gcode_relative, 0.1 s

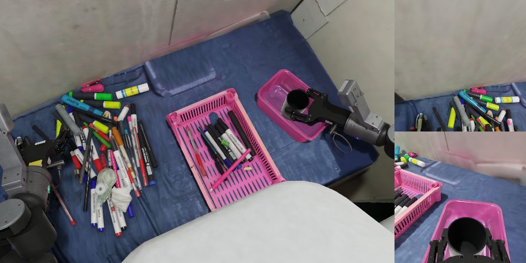R 335 -376 67, 82 44 -38, 47 -88 -1, 57. L 460 205 213, 78 -15 -61, -16 -99 3, 70. Camera 102 29 906, 31 -15 -94, -44 -90 0

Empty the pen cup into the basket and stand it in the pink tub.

T1 G91 G1 X0.0 Y0.0 Z0.0 A0.0 B0.0 C0.0 S21.0
